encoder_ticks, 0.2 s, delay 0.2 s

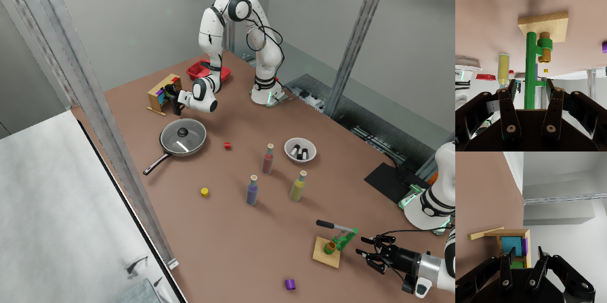R joints -30 28 26 -135 -118 97 69, 548 -788 142, 38 -92 -14, 3 -14 99, 58. L joints -12 4 30 -151 -75 111 -29, 410 444 145, 22 -86 -46, 96 27 -3, 51. Camera 1019 443 1100, -39 -52 -76, -80 61 0
1702,2370,2344,517,706,3150,2828,58,1908,2092,2394,325,1197,3316,1714,51

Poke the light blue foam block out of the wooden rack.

1702,2379,2338,515,700,3163,2825,58,1908,2092,2394,325,1196,3316,1716,50
